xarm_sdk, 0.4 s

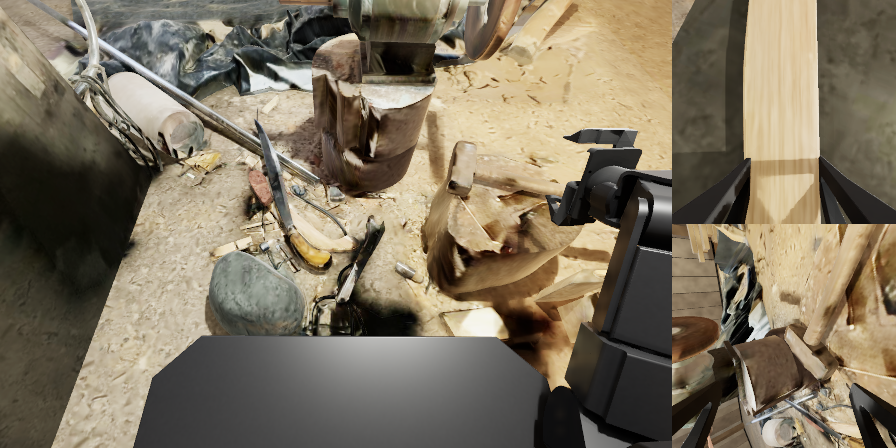R 550 -359 372, 82 -1 -57, -57 -2 -82, 100. L 545 716 530, 50 19 -85, 37 -93 1, 48. Base. Camera 217 24 760, 50 0 -87, 0 -100 1
right.set_servo_cartesian([550.3, -359.4, 371.8, -124.8, -1.1, -89.7])
right.set_gripper_position(847)
left.set_servo_cartesian([545.5, 716.1, 530.3, 179.2, -32.3, 22.0])
left.set_gripper_position(409)
base.move(0.0, 0.0, 0.0)

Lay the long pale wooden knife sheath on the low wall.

right.set_gripper_position(850)
left.set_servo_cartesian([542.7, 718.4, 531.2, 179.7, -32.2, 22.1])
left.set_gripper_position(32)
